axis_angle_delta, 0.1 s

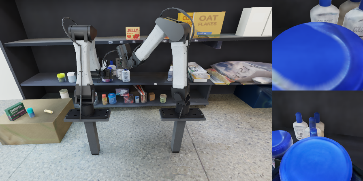R 353 78 171, 94 20 -26, 21 -98 1, 58. L 436 219 62, 93 -8 -36, -8 -100 1, 98. Camera -556 -1 439, 89 -1 -46, -1 -100 0

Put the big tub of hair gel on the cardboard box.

right position: 0.0 0.0 0.0; gripper: 5.1
left position: 0.6 0.0 -0.2; rotation: -0.01 0.74 0.67 0.5; gripper: 9.8
